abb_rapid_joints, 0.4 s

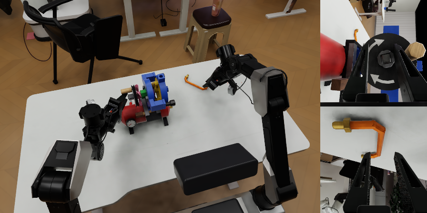R joints 1 137 -115 42 18 143, 514 -278 55, 41 30 -86, -66 75 -5, 30. L joints -18 115 -47 -58 -21 -81, 447 106 167, 78 -61 -15, 5 -17 98, 30. Camera -51 109 805, 55 -16 -82, -27 -96 0
T_ROB_R: MoveAbsJ [0.9,137.0,-115.4,42.1,18.0,142.5], vmax, fine, tool0;
T_ROB_R: g_MoveTo 29.5;
T_ROB_L: MoveAbsJ [-18.1,114.7,-47.3,-58.5,-21.1,-80.9], vmax, fine, tool0;
T_ROB_L: g_MoveTo 30.4;

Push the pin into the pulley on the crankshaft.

T_ROB_R: g_MoveTo 28.4;
T_ROB_L: MoveAbsJ [-13.5,112.9,-48.9,-50.6,-22.1,-73.5], vmax, fine, tool0;
T_ROB_L: g_MoveTo 31.2;
